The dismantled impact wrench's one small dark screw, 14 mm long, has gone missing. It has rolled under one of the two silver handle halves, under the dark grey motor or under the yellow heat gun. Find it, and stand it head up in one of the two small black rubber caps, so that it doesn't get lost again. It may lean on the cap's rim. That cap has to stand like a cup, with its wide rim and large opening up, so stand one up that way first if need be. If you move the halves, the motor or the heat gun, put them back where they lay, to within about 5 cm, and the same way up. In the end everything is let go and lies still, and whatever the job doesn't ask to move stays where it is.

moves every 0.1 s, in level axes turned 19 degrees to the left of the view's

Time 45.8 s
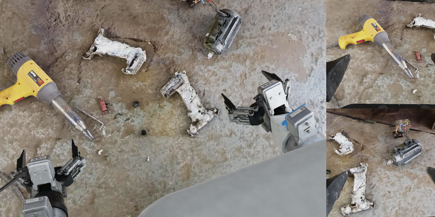C570 R559683299485560579598501518102e590603158 L450683301508560580599502489102e429605158

R490515503488500498492
R481530505477499495492
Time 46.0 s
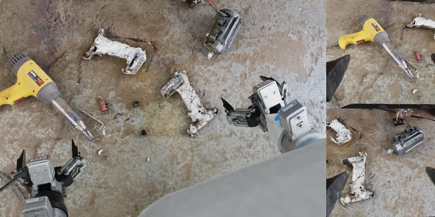C570 R557689297487571569598500518098e591608162 L450683301508560580599502489102e429605158

R467533516470499495483
R462541518464499493487e625529698
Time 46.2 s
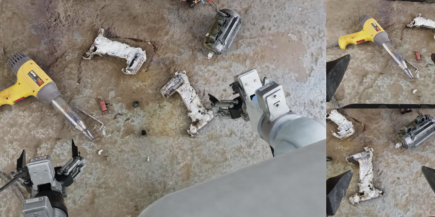C570 R550692303486578561599506515088e597616176 L450683301508560580599502489102e429605158

R464560507452494487481e603516741
R471577497441491481487e559500763
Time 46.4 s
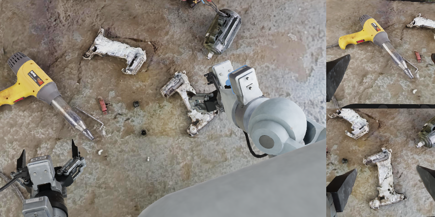C570 R536696306480584550598514515077e607622198 L450683301508560580599502489102e429605158

R495576491442490475488e533481747
R518569492446489471494e513465724
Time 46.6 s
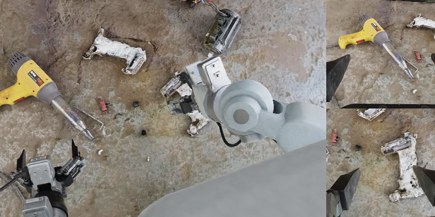C570 R525705304477593530597518517070e611625222 L450683301508560580599502489102e429605158

R541550497458491471500e507459674
R554530506472494473500e504460624
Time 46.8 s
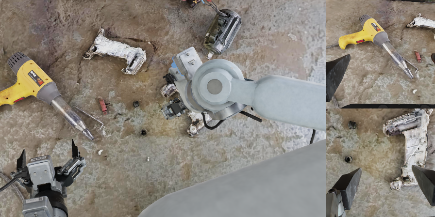C570 R527713300488599507598511519069e612621246 L450683301508560580599502489102e429605158

R551513514486497480500e503468574
R527502517499498491500e502485527
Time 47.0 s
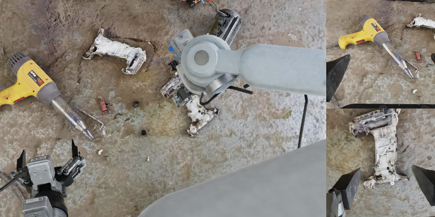C570 R536715304499600500598501520069e612616259 L450683301508560580599502489102e429605158

R505502501
hold
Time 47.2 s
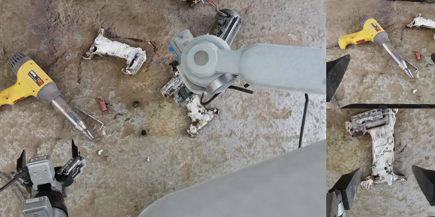C570 R537715304500600500598500521069e612615260 L450683301508560580599502489102e429605158

hold
hold
R500512500
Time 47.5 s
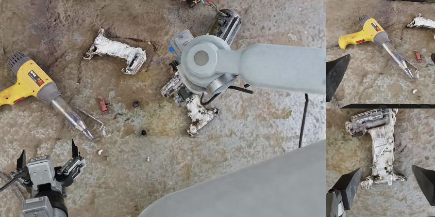C570 R537716305500600501598500521069e612616260 L450683301508560580599502489102e429605158

R500525501
R499534498e491501511
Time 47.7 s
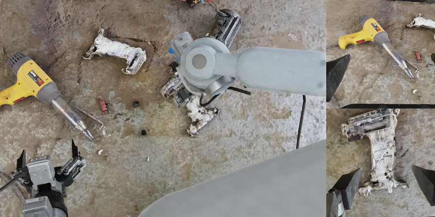C570 R537722305500600501598500521069e611616260 L450683301508560580599502489102e429605158

R499537497e490499515
R502527501499500499493
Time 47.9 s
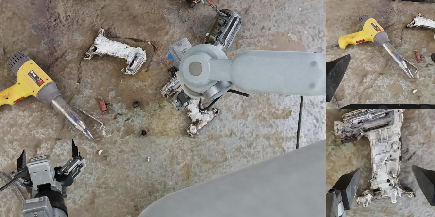C570 R537727304500600500598500521069e609616263 L450683301508560580599502489102e429605158

R502517500499500499493
R500507501500500500460
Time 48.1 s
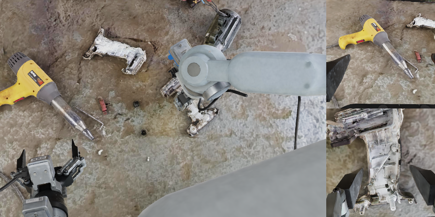C570 R537731304500600500598500521058e608616264 L450683301508560580599502489102e429605158

R499502500500500500460e500495508
R499500500500500500460e501495507
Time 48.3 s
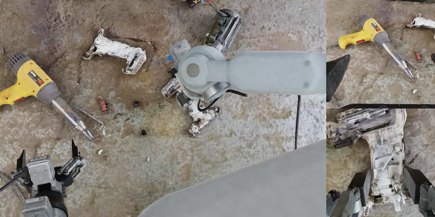C570 R537732304500600500598500521042e608616265 L450683301508560580599502489102e429605158

R500500500500500500460
R500500500500500500460
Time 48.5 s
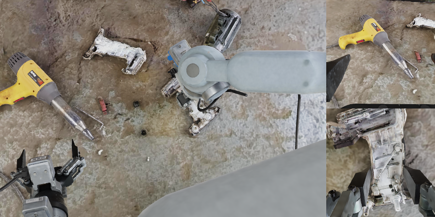C570 R537732304500600500598500521042e608616265 L450683301508560580599502489102e429605158

R500500500500500500460
R502487502
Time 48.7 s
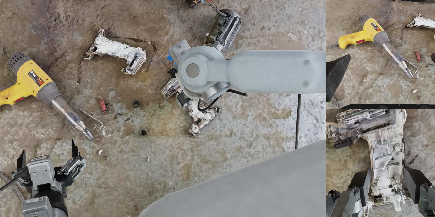C570 R537732304500600500598500521042e608616265 L450683301508560580599502489102e429605158

R504474504
R511469519e516476515
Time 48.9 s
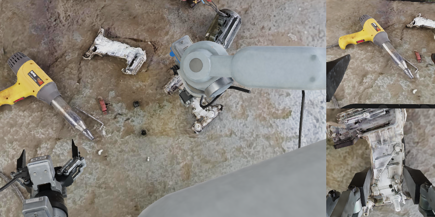C570 R539726305500600499598500521042e611612266 L450683301508560580599502489102e429605158

R518471530e516470520
R523481532
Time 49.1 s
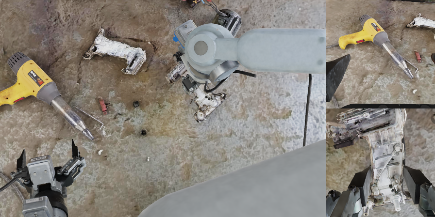C570 R543721311500600499598500521042e614607270 L450683301508560580599502489102e429605158

R519491525
R509497511e503488509
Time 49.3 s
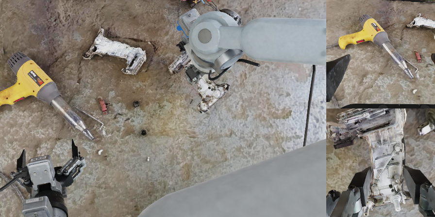C570 R546720315500600499598500521042e615605271 L450683301508560580599502489102e429605158

R504498506e502491508
hold
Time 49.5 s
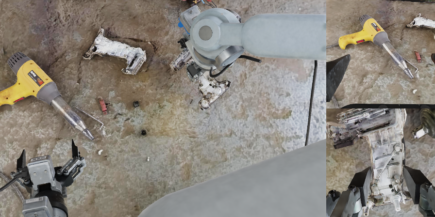C570 R547719316500600500598500521042e615603273 L450683301508560580599502489102e429605158

hold
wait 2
R508486495 L516508501496504500492
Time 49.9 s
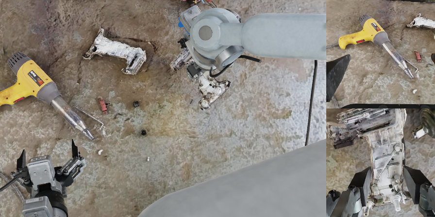C570 R547719316500600500598500521042e615603273 L450683301508560580599502489102e429605158

R517473490 L532515502493509500492
R532467485 L549520505490513499482
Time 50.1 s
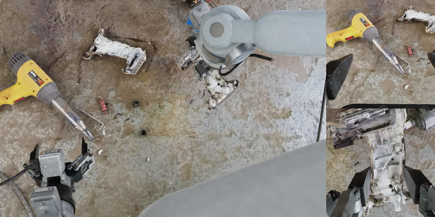C570 R551714314501600499598500520042e620600271 L457686301512564576598502483096e428607160

R539466478e539458482 L556525505488515500486
R547483472e537459477 L561525507488516500479e487535546
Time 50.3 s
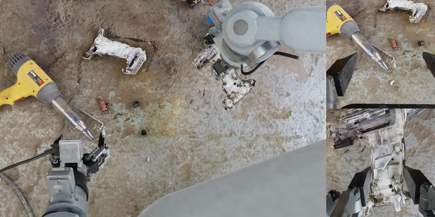C570 R561707308500600500598500520042e629590265 L471693301522573565595499470082e426616170

R550500471 L562526507487516501486e490537553
R546520471 L562526507487516502480
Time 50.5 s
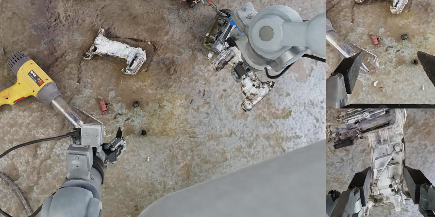C570 R571708303500600501598500521042e635585260 L484699302528579555592495461070e420622183

R540532474 L562526508488516502486
R527531481 L558532504487519506479e442502653
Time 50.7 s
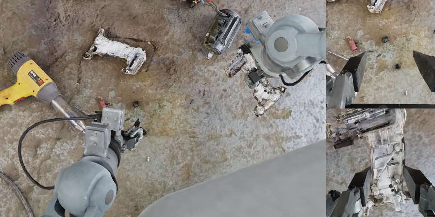C570 R578715299500600500598500521042e636584256 L496704303533583544588490453058e408625208

R520524487e500496503 L560533504487520507485e480497651
R508512495e499493509 L557532508488519508478e512492638
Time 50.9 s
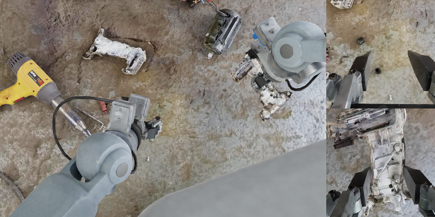C570 R581719297500600500598500521042e637584257 L510710302535589530581487443046e406624236

R504503499 L553530512490517508485
L551529512491516508481
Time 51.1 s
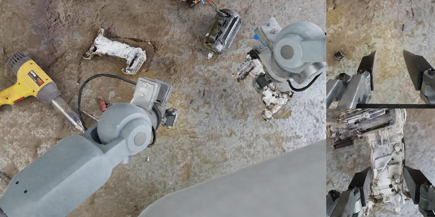C570 R581719297500600500598500521042e636583258 L522716303535592518574485435034e414622259

L547530511492514508487e560479587
Re499493508 L531529512495510507488
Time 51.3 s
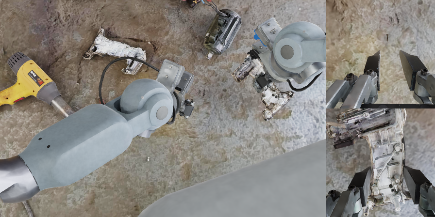C570 R581719297500600500598500521042e636583258 L531720303533594510570483430026e424620272

Re498492510 L518528512498506505494
L506523506499502503500
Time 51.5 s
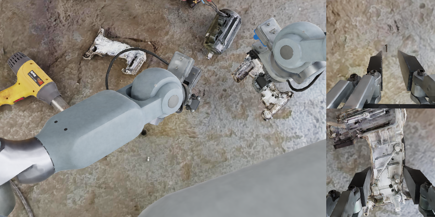C570 R581719297500600500598500521042e636581260 L536726306530595507566484427021e433618278

L502515503e514490517
L499508502e506489515
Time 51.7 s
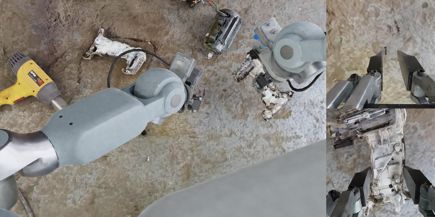C570 R581719297500600500598500521042e636581260 L537729306530595506567484427021e435617281

Re499497504 L497502503
Re499496504
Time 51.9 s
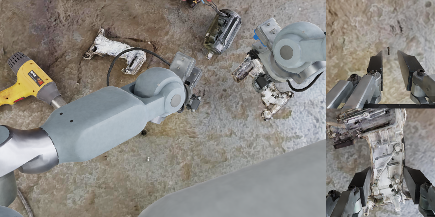C570 R581719297500600500598500521042e636581261 L536729306529595507566485427021e435616282

hold
hold
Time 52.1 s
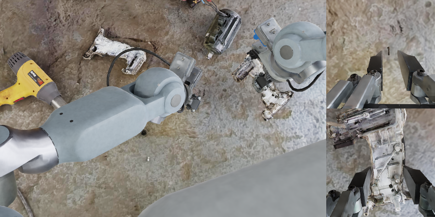C570 R581719297500600500598500521042e636580261 L536729306529595507566485427021e435616282

hold
hold
L501503501500500500495
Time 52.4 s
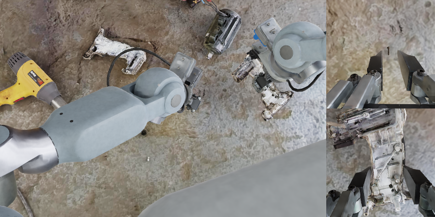C570 R581719297500600500598500521042e636580261 L536729306529595507566485427020e435616282

L502508501500500500495
L503509500e510493511
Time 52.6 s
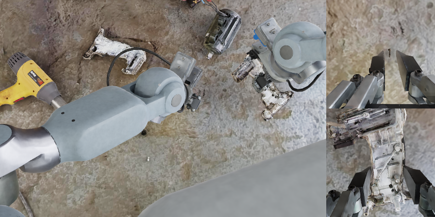C570 R581719297500600500598500521042e636580261 L537730307530595507566485427017e436616282

L502509499499500501495e511490514
L501508503
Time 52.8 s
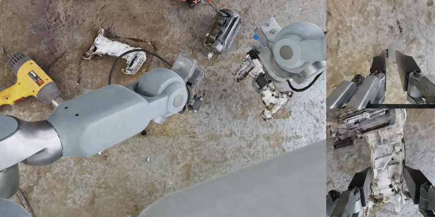C570 R581719297500600500598500521042e636580261 L538732306529595506566484427014e439614285

L501508503
L501505500
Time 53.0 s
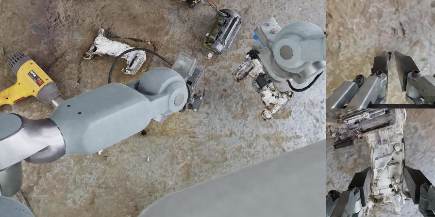C570 R581719297500600500598500521042e636580261 L538733307529596506566485427013e440614285

L500503499e503495505
L501503499e503496505
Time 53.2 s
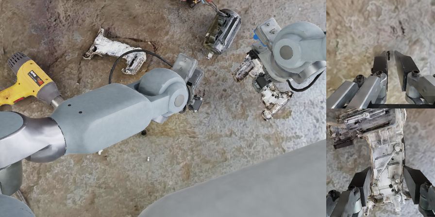C570 R581719297500600500598500521042e636580261 L538734306529596506567484427012e440614286

L500502501
L500503500500500500488
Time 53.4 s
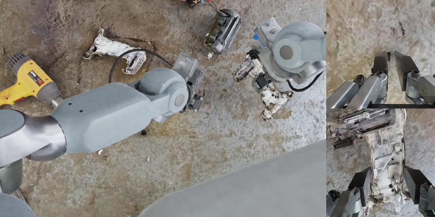C570 R581719297500600500598500521042e636580261 L538734307529596506566485427009e441613286

L499503500500500500488
L500502499500500500495
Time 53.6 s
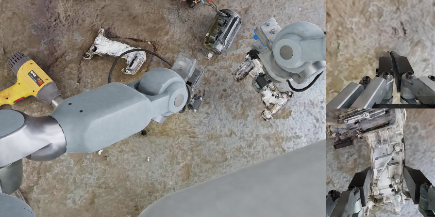C570 R581719297500600500598500521042e636580261 L538734307529595506566485427003e441613286

hold
hold
hold
hold
hold
hold
hold
L500500500
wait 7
R483502503 L494491498503501498497
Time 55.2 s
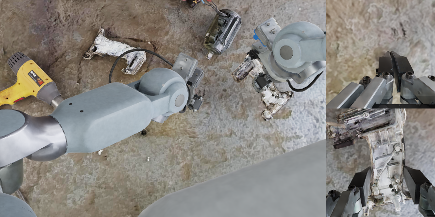C570 R580719297500600500598500521042e635581262 L538734307530595507566485427004e439613286

R465504506 L488482496505501495497
R445505510 L471481489512503488497
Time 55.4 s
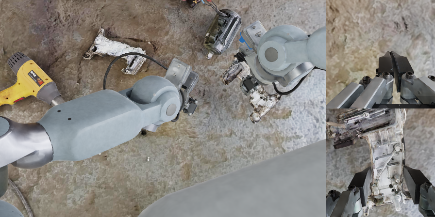C570 R571720298500600499598500521042e631585267 L534730307535593514565487425004e431612285

R439506512 L459483484520505482497e427486477
R434507513 L443493469521506480497
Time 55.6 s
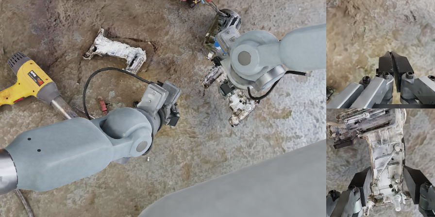C570 R558721301500600499598500521042e624590273 L524727306549583528560492421004e416609279

R436508513 L443495465522507477497
R449513510 L436500467521505476497
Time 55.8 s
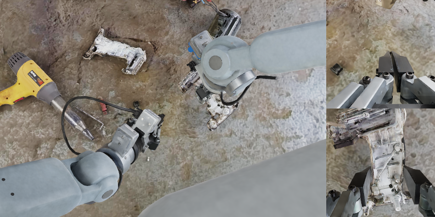C570 R547722302500600499598500521042e617595278 L517725302561570536556494417004e406607273

R461517508 L433503470520504476497e467512442
R483520504 L439509477517502480497e486521447
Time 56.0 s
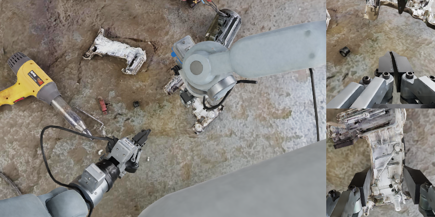C570 R537726304500600500598501521042e609600281 L502723294577546544551497414004e399611258

R494520503 L445514485513500485497
R503515502 L467513494509500491497
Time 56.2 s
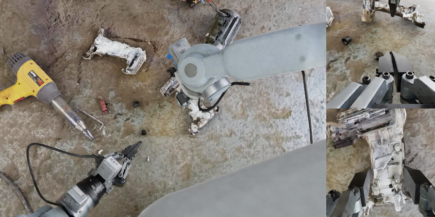C570 R536730304500600500598500521042e607602282 L498724290582535544548498412004e399616246

R502509500 L470511503506497495497e517535393
R501504500501501500525 L469511503503495498497e516522422
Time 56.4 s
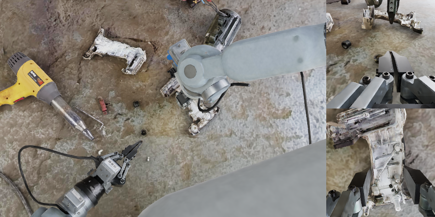C570 R536731305500600500598500521043e606602282 L497725290584530545547500412004e401622231

R501502500501501500525e498495505 L469511502501495501497e511511451
R502501499500500500521e499494506 L480507504500495502497
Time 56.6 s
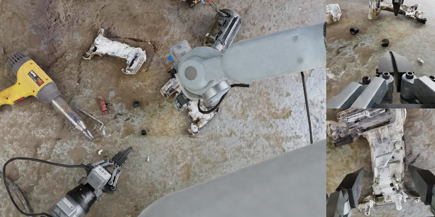C570 R536732304499600500598500520062e606602282 L490728290582531548550500414004e403624222

R502500501500499499507 L498498506
L502498502
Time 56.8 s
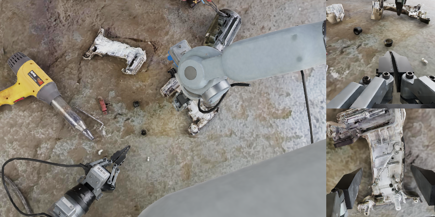C570 R536731305500600500598500520065e606601283 L490728290582531549551500414004e403624221

L501498502
R503501500 L501498503
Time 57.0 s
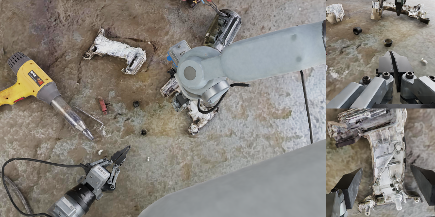C570 R536731304500600500598500520066e606601283 L490728290582531549551500414004e403624221

R503500500 L501498503
L501498503
L501498503
L501499502
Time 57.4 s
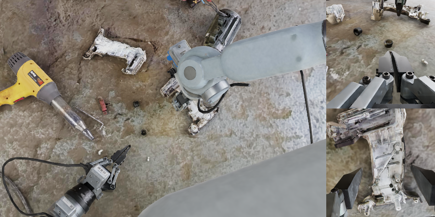C570 R536731305500600500598500521066e606601283 L490727290582531549551500414004e403624221

hold
hold
